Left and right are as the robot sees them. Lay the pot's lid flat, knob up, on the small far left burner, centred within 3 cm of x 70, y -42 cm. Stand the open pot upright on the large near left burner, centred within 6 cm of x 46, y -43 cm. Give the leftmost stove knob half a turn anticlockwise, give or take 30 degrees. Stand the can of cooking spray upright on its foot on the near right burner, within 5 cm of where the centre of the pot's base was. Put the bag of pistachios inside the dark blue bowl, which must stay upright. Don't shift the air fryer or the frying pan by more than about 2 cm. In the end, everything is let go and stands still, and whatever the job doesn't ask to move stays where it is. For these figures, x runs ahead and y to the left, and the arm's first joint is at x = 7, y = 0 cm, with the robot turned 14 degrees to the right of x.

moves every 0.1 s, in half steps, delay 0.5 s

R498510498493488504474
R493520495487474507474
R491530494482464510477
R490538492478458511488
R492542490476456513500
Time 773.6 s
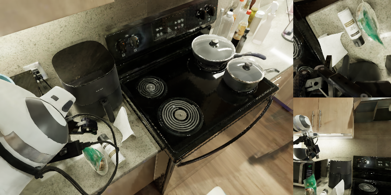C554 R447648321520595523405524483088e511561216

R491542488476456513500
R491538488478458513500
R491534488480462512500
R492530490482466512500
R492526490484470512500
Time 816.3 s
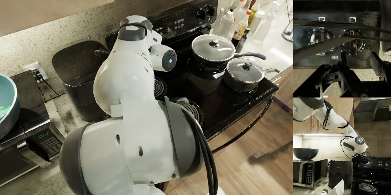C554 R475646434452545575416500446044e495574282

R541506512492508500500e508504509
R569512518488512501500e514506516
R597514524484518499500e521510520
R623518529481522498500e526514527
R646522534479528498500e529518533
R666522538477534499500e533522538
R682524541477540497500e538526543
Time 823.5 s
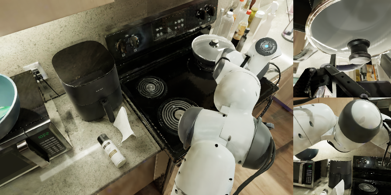C554 R633676437534577555414501551075e547613306

R492502500
R492502500
R491504498497498505500
R491506498497498505500
R491506498497498505500
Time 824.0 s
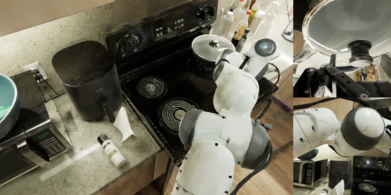C554 R633677439534576555414501551075e548617307

R491506498497498505500
R491504498497498505500
R491504498497498505500
R493504497
R493504497
R493504497
R493502497
R493502497
R494502499
R496500499
R496500499
R496500499
R496500499
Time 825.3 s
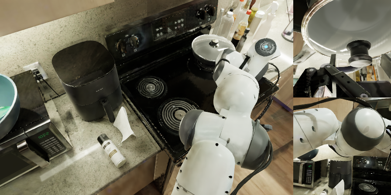C554 R633678439533577555414500551075e548617307

R496500499
hold
hold
hold
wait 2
R500500498500500500460
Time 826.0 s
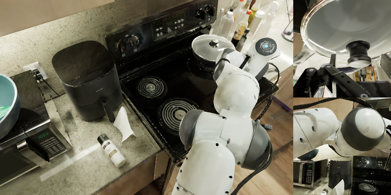C554 R633678439532577554414500551075e548617307

R500500498500500500460
R500500498500500500460
R500500498500500500460
R500500498500500500460
R500500498500500500460
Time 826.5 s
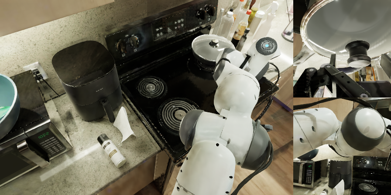C554 R632678439532578554414500551072e548617307

R500500498500500500460
R500500498500500500460
hold
hold
hold
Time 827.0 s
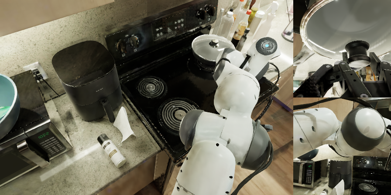C554 R632678439532578554414500551040e548616307

hold
R497478497
R494454493
R481424488500498500490
R468394482
R442402480498494498490
R419422476498490498490
R405456475496488499490
R398482475496488499490
R400492474500488498490
R403494478501488496490
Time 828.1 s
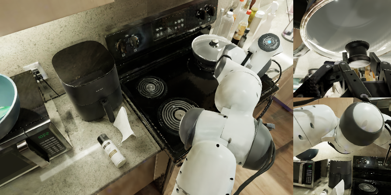C554 R631671439532577555414499551040e547612306

R405492477503488495490
R407488477505488495490
R410484478505488497490
R410482478505488497490
R411480478505488497490
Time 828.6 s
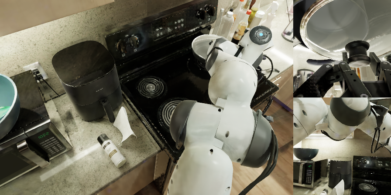C554 R614667437526579555410499544040e539599302

R414480479505488495490
R414480481505488495490
R414480481505490495490
R417480483507490496490
R417480485507490496490
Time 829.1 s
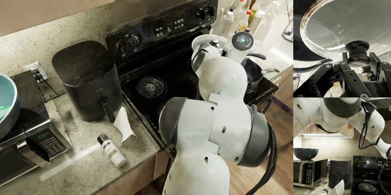C554 R594671436521580557407499536040e532591299

R419480484507488496490
R421478486507488494490
R421478486507490494490
R422478488507490494490
R422478488507490496490
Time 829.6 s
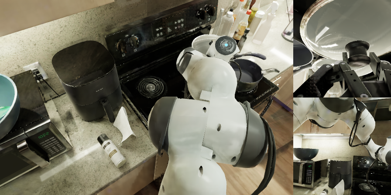C554 R578673434517580558404499529040e527586296

R422478490507490496490
R424476490507490496490
R425476491509490494490
R425476493509490494490
R425478493509490496490
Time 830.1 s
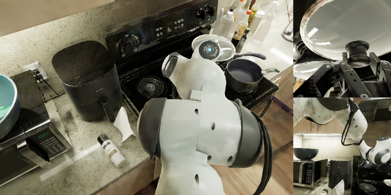C554 R558676432511580559402499520040e522582294

R425478493507490496490
R425476495507490496490
R427476495507490496490
R426474497509490496490
R426476497509490496490
